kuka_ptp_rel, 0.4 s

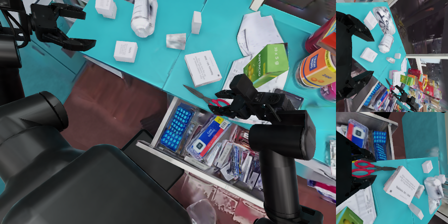R joints -52 -32 53 -105 2 45 79, 432 -1 37, -11 54 -84, 98 20 0, 50. L joints 26 25 75 -152 7 74 -86, 266 444 196, 75 -30 -59, -37 -93 0, 103. Camera 180 10 668, 14 14 -98, 71 -70 0

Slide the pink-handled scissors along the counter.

R: PTP_REL {A1 -0.72, A2 -0.56, A3 -0.50, A4 -0.73, A5 -0.37, A6 0.63, A7 0.92}
R: GRIP(51.5)
